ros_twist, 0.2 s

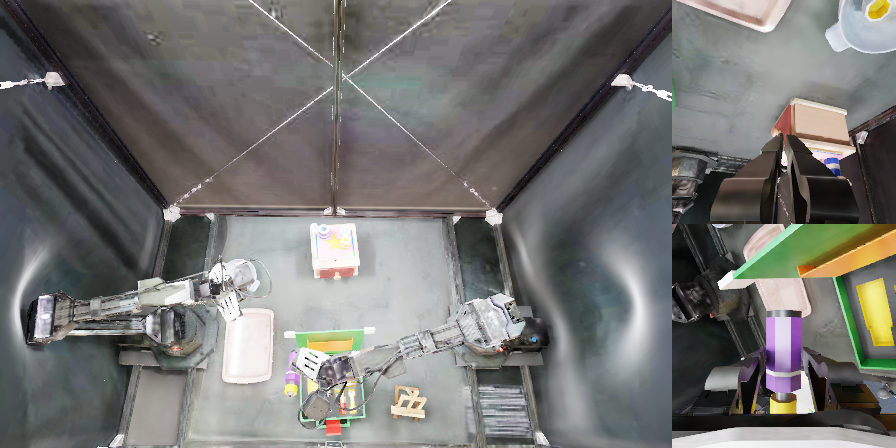R -117 95 219, 1 65 -76, -34 -71 -62, 36. L 82 241 205, 24 -52 -82, 90 43 0, 0. Camera -204 20 1248, 43 -2 -90, 0 -100 2

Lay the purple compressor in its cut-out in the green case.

right_twist: {linear: {x: -0.012, y: -0.029, z: -0.092}, angular: {x: -0.56, y: -0.41, z: 0.17}}
right_gripper: {position: 0.000}
left_twist: {linear: {x: 0.000, y: 0.000, z: 0.000}, angular: {x: 0.00, y: 0.00, z: 0.00}}
left_gripper: {position: 0.000}
